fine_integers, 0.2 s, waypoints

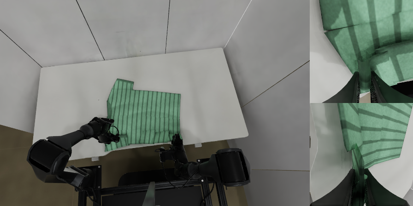R 151 -139 68, 70 2 -71, 71 3 70, 9. L 163 219 33, -17 9 -98, -21 -98 -6, 11. Camera 19 -30 983, 34 -2 -94, -6 -100 0
15124,-13864,6769,17278,18023,7352,888,16327,21936,3257,-30378,3094,2723,1148

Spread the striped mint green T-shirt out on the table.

15118,-13898,6833,17277,18040,7305,0,16431,21746,2616,-30443,3323,4095,0
